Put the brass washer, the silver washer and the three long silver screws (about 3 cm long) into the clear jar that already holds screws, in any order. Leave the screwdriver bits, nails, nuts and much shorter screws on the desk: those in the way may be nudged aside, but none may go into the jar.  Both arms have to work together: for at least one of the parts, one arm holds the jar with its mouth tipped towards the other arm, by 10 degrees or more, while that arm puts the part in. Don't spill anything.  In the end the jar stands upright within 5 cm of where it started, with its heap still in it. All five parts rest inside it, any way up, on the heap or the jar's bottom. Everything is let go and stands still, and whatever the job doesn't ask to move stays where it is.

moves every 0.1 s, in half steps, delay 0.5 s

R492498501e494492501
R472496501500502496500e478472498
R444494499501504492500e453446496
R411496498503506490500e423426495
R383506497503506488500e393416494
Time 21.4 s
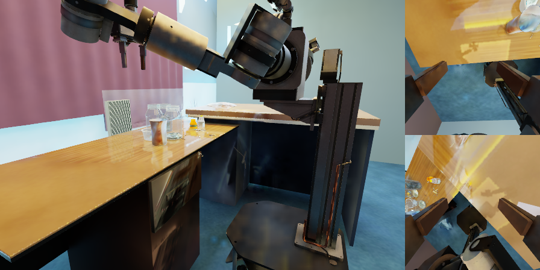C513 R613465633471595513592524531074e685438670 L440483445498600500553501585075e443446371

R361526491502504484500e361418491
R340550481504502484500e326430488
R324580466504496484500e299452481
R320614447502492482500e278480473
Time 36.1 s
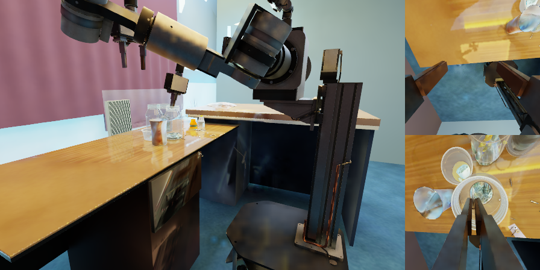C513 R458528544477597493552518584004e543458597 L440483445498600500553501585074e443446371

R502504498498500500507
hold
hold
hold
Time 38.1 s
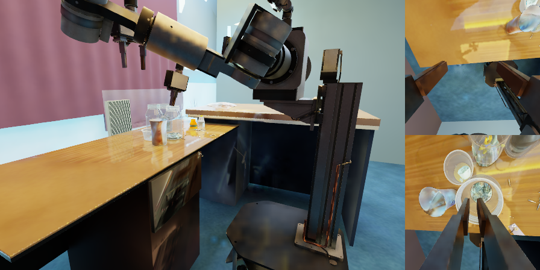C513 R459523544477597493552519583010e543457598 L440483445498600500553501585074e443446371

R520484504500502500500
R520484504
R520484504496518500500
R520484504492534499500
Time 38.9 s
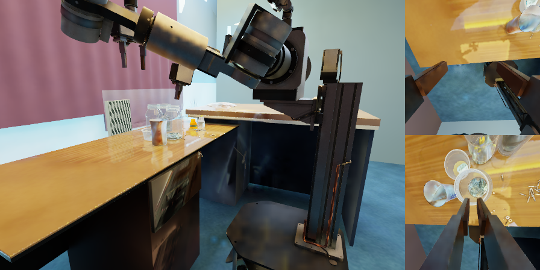C513 R466515545476597493555519581010e545454605 L440483445498600500553501585074e443446371

hold
hold
hold
R506512499e500502502
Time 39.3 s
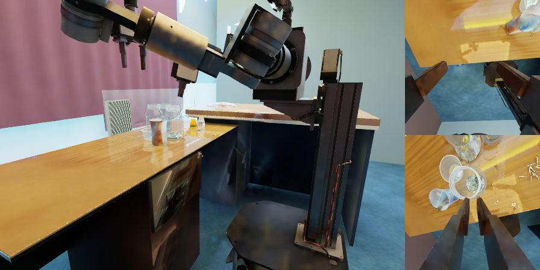C513 R470512546476597493574522563010e546452608 L440483445498600500553501585074e443446371

R524546498502500498500e502506516
R554592499506498495500e505510528
R589630504507496491500e508514541
R628658516506496483500e511516549
R655662529504500478500e511516549
R665646541504504474500e512514545
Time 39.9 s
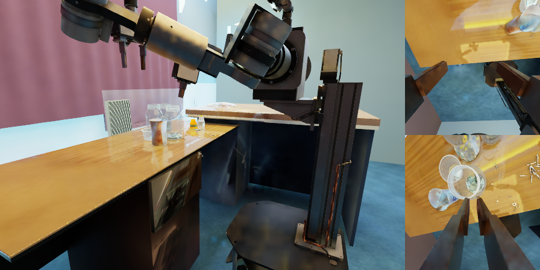C513 R472515545476597494574522563010e547452610 L440483445498600500553501585074e443446371

R647612542504504476500e509510533
R595568531502502484500e506506520
R533522513501502494500e501504506
R506504501
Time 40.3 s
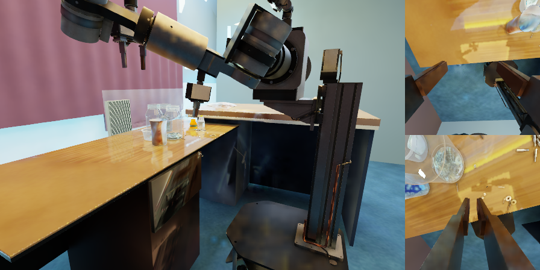C513 R494544547485599497575514565010e548455618 L440483445498600500553501585074e443446371

hold
hold
hold
R500504500
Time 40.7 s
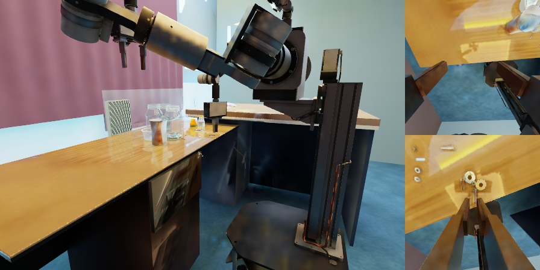C513 R520564554499600499577501564010e550457625 L440483445498600500553501585074e443446371

R500508500
R500510500
R500508500
R502508500
R500508500
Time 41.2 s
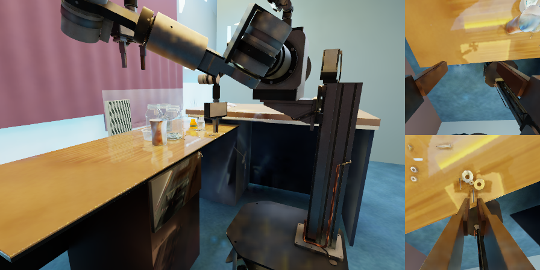C513 R520564554499600499577501563010e550457625 L440483445498600500553501585074e443446371

R500506500e498520504
R500504500e499520506
R500504500
R500506500
